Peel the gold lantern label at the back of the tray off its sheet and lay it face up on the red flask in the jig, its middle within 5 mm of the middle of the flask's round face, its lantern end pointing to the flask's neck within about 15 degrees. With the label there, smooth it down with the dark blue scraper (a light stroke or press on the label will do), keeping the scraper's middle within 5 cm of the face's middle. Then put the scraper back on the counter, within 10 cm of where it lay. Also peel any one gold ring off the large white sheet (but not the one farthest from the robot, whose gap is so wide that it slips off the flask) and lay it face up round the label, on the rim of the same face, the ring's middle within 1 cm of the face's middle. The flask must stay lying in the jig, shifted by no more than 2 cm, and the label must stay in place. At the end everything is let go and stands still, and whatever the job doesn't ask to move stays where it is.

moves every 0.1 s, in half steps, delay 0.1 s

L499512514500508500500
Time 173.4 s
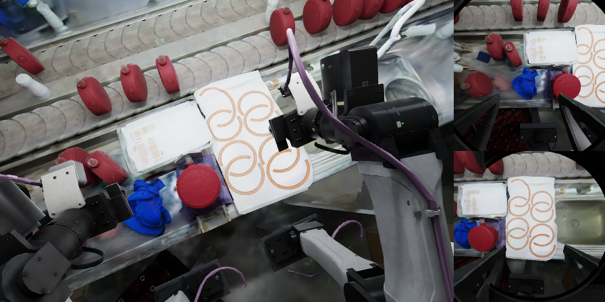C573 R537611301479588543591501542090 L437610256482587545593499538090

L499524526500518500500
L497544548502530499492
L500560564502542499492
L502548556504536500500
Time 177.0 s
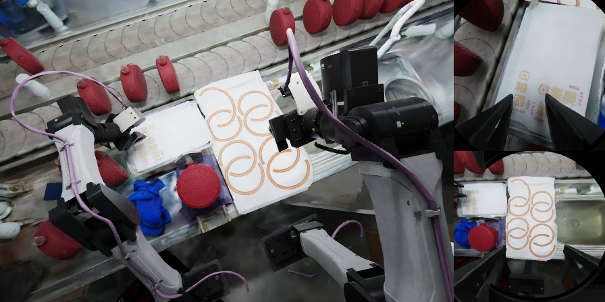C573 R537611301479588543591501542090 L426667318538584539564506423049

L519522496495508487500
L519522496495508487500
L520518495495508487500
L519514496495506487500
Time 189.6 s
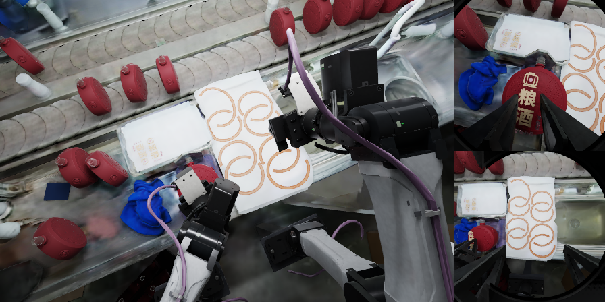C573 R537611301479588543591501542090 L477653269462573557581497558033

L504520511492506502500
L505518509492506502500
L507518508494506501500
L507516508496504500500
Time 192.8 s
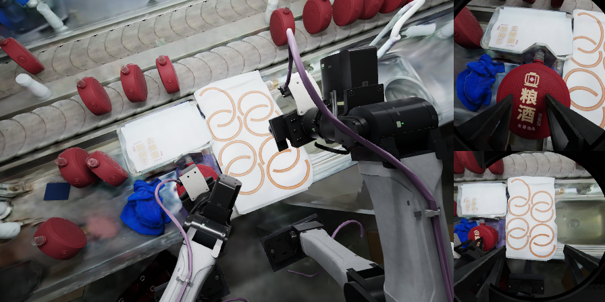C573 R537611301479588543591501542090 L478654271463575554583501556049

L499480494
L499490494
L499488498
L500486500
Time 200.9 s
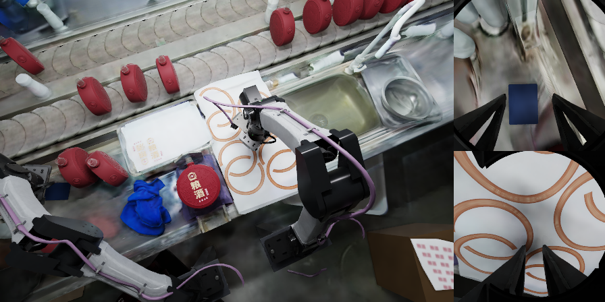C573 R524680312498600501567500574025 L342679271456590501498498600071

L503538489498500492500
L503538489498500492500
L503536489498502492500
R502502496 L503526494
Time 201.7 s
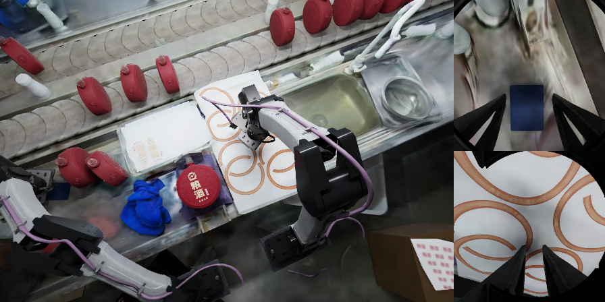C573 R524680313499600501566500575025 L343684269459591500497499600071

L502500503
hold
hold
hold
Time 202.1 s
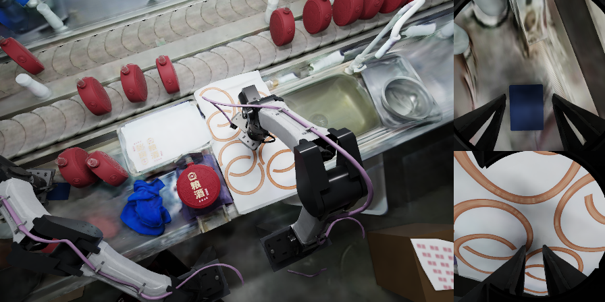C573 R524680312499600501566500575025 L343684269459591500498499600071

R497510499500502500500 L500504500499498503500
R496518498500504500500 L499508498
R495522499500506500500 L498512497
R495518499500506500500 L495504496
R496520498500508500500 L494502497
R495520496500508500500 L494502497499498505500
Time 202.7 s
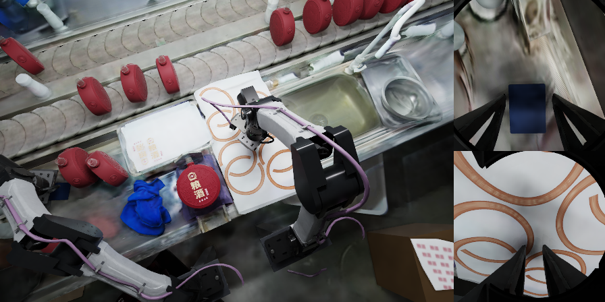C573 R524682312499600500567500574025 L344687269460592499498500600071

R495524496501510502500 L492502498499498505500
R496526493501510502500 L492500498499498505500
R498522492500508500500 L491500496497498506500
R499518494 L493500495497498506500
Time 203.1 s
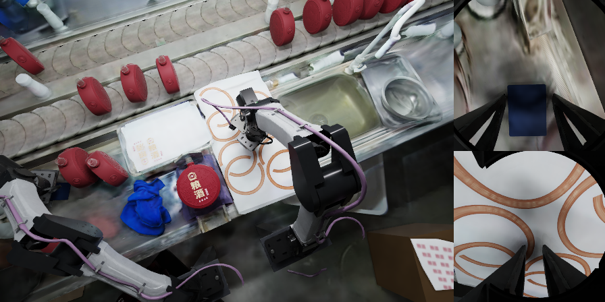C573 R523684312499600500569500572025 L343687269460591500498499600071

R497512495 L494500494496498505500
R500510496 L494500494
R500508496 L493496495
R500508496 L493496495
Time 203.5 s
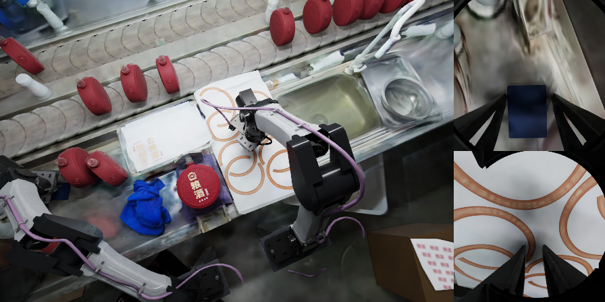C573 R523685312499600501570500572025 L343688269459591499498500600071

R501508495 L494496494
R501506495 L494496497
R501504497 L496498500
L498498501
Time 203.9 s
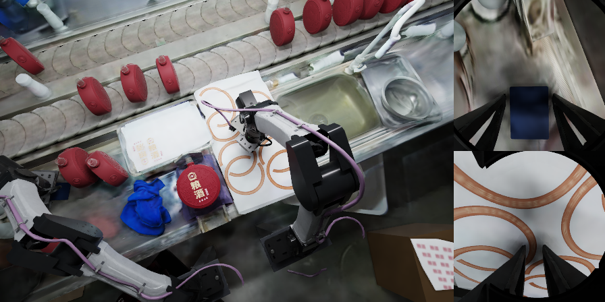C573 R523686312499600500570500571025 L343688268458591497497502600071

hold
hold
hold
hold
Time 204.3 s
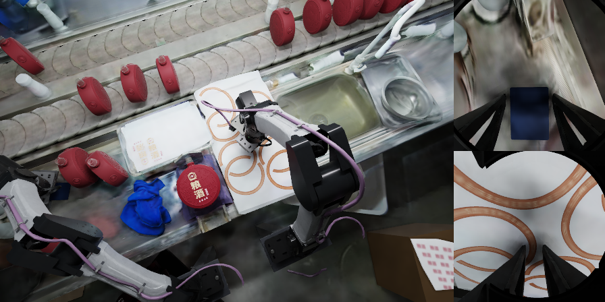C573 R523686312499600501570500571025 L342688268458590498497501600071

R499504498 L501504502
R498512497 L499512503
R498516497 L498516501
R499516498 L497518499
R500514500500500500495 L497520499501500497495
R502514499500500500495 L500516500501500497495
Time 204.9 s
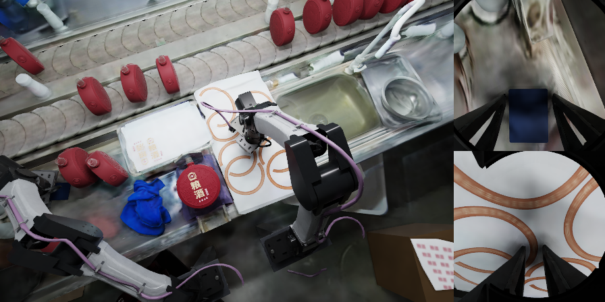C573 R522687311499600500570500571023 L342688269457590498497501600070

R502514499500500500495 L503516501501500497495
R503514501500500500495 L504516500501500497495
R505514501500500500495 L504516500500500496495
R505514501502500499495 L506516499500500496495
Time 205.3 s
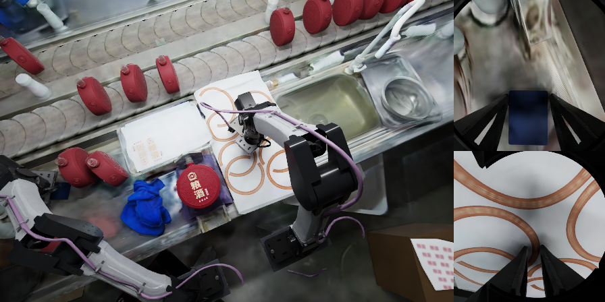C573 R522687311499600500570501571017 L341688269456590499497500600062

R505514501502502499495 L506516499500500496495
R504514502500500500495 L508516498500500496495
R503514501500500500495 L508516498500500496495
R502514499498500501495 L508516498500500496508
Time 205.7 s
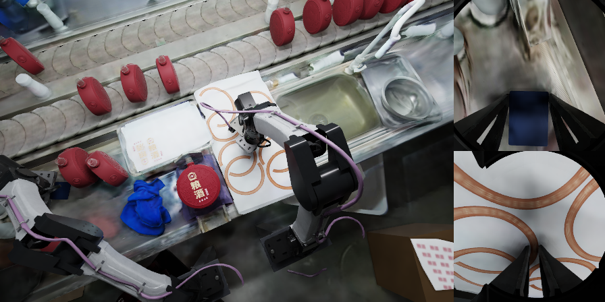C573 R522687311500600501570500571013 L341688269456590499497500600061

R502514499498502501495 L508516498
R502514499498500501508 L508514498
R502514499 L508514498
R503514501 L508514498
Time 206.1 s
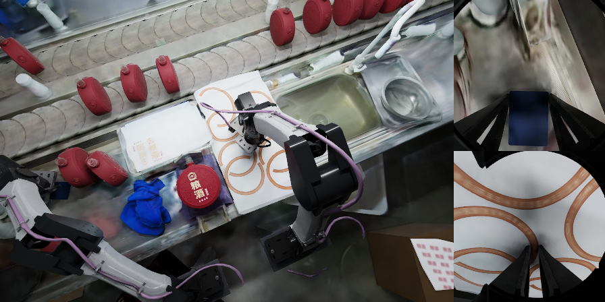C573 R522687311500600501570500571013 L341688269456590499497500600061

R503514501 L508514498
R502516499 L508514498
R500500500 L500500500500500500500
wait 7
R500490500 L498482504502500503500
R500480500 L494464506505500504500
R501470502 L489436509508500509500
R501458502 L484408512511500515500
R499458503 L485408511511500515500
R499456505 L482380513514500520500
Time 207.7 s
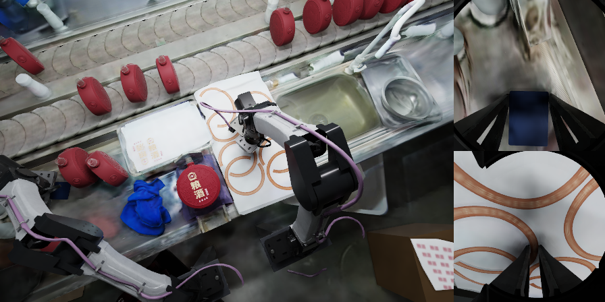C573 R523686311500600499570500571013 L341688269456590499497500600061

R499454505 L477350516516500523500
R499456505 L474352515517500525500
R498458508506500503500 L472360516514500524500
R497458511508500502500 L473364513514500524500
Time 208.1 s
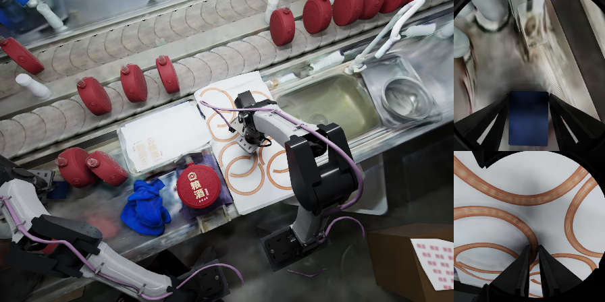C573 R523685310501600497570501571013 L341682270454589501498497600061

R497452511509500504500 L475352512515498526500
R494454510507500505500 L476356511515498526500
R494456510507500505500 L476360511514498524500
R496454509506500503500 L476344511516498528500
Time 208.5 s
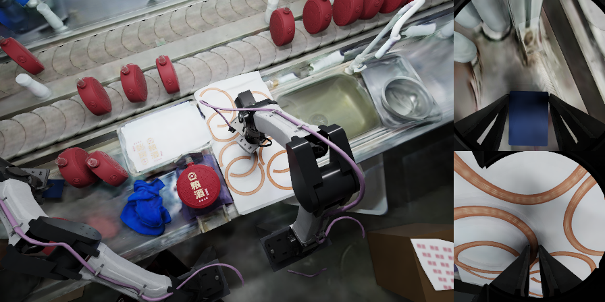C573 R523684310501600498570501571013 L340677270451587503498495600061

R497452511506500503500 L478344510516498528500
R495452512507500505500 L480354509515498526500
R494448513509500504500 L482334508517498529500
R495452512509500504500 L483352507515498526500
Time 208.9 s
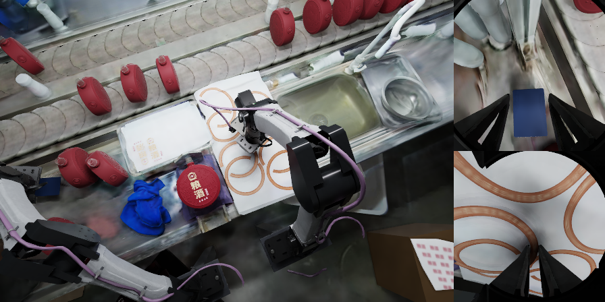C573 R523683310501600497570501571013 L339671271448585505498493600059

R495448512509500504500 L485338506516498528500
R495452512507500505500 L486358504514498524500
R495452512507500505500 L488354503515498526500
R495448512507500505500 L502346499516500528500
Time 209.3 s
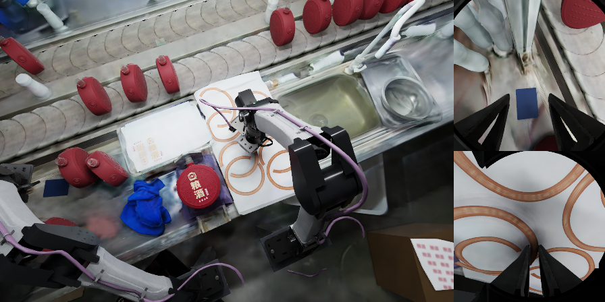C573 R523682309501600497570501571013 L338664271446584507498491600059

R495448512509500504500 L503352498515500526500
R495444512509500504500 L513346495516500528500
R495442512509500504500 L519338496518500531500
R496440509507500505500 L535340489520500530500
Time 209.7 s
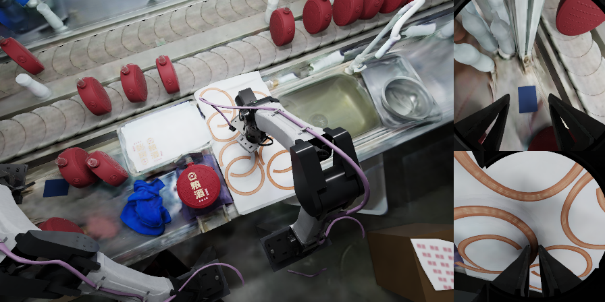C573 R523680309501600497570501571013 L342656269443582508498489599059

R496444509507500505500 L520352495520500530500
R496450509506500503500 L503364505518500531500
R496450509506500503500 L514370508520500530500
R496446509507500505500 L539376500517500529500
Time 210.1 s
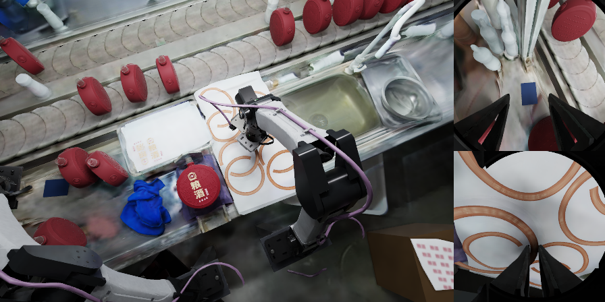C573 R523678310501600497570501571013 L346648267439579511500485599059

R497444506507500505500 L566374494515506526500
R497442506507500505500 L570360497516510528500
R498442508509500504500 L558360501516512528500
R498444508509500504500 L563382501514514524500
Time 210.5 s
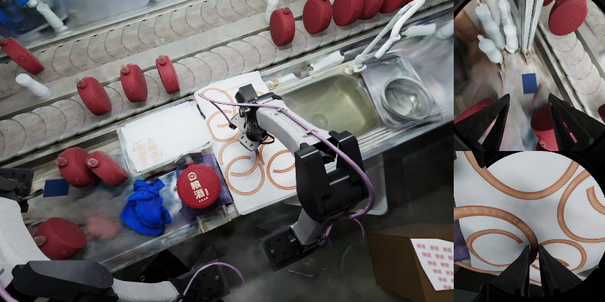C573 R523676309501600498570501571013 L359642265439578514504485599059

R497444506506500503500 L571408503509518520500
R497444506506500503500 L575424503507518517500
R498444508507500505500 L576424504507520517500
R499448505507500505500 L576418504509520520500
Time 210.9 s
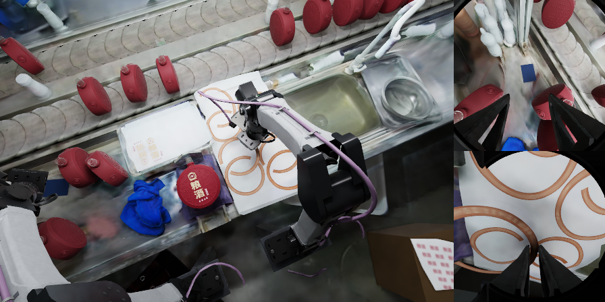C573 R523673310501600498570501571013 L372641264441579518512486598059

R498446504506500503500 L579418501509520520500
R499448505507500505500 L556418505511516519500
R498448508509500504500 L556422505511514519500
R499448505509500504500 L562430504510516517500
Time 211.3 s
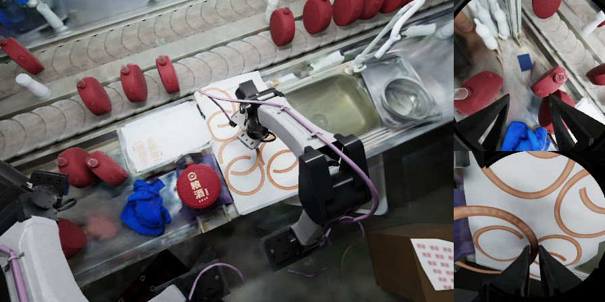C573 R523672309501600497570501571013 L384639264442578523521486597059

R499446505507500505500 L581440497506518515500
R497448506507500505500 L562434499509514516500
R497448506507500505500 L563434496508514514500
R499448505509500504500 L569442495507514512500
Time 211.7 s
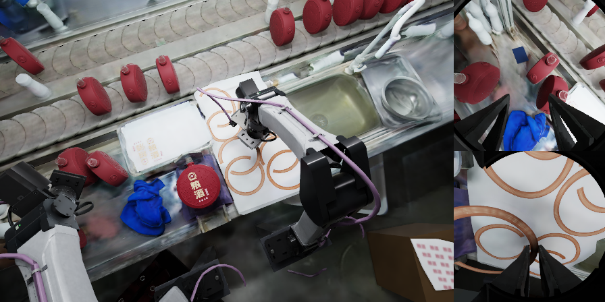C573 R523670309501600497570501571013 L395638264444578528529487595059

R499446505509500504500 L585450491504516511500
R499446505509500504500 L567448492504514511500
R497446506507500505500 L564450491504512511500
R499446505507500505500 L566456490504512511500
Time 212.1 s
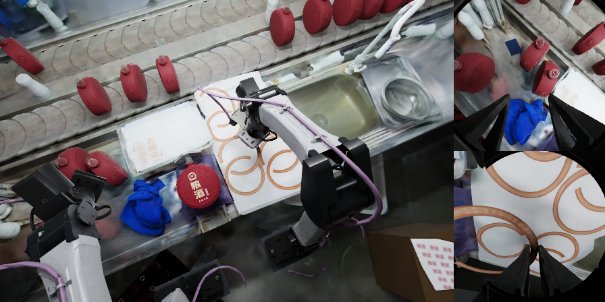C573 R523668309501600498570501571013 L408637264448579532538487592059

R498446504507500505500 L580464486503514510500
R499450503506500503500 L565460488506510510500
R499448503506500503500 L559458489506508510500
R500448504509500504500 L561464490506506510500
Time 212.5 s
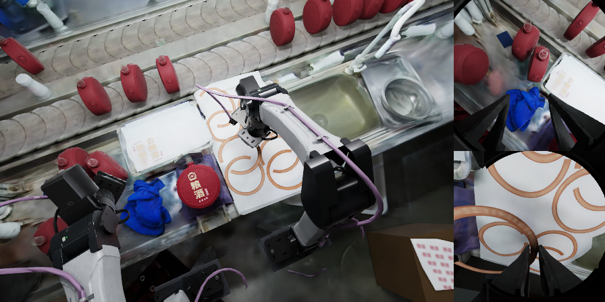C573 R523666309501600497570501571013 L420638264452580536547489588059

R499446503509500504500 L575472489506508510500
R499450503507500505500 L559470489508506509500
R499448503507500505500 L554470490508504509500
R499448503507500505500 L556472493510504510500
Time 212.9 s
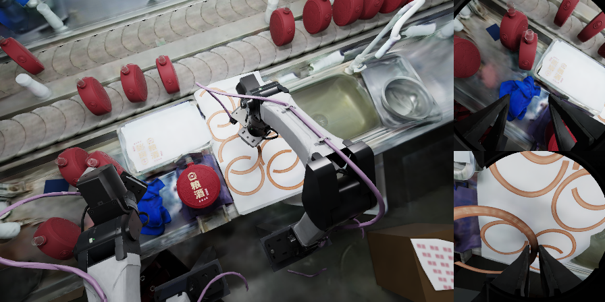C573 R523665309501600497570501571013 L432640265455581538554491583059

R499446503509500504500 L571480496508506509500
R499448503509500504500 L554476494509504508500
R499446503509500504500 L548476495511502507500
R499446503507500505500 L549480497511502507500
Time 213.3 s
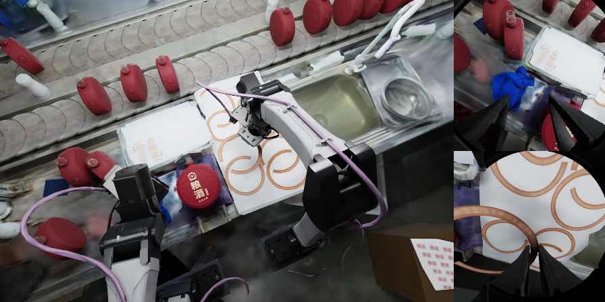C573 R524663309501600497570501571013 L445643266458582539561493579059

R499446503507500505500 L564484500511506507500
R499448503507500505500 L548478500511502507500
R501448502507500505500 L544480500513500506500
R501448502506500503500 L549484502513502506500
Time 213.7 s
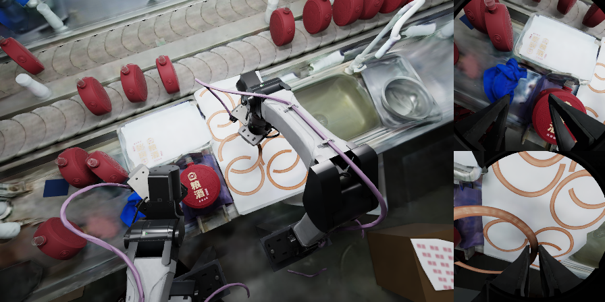C573 R523662309501600497570501571013 L456645267461582542568494573059

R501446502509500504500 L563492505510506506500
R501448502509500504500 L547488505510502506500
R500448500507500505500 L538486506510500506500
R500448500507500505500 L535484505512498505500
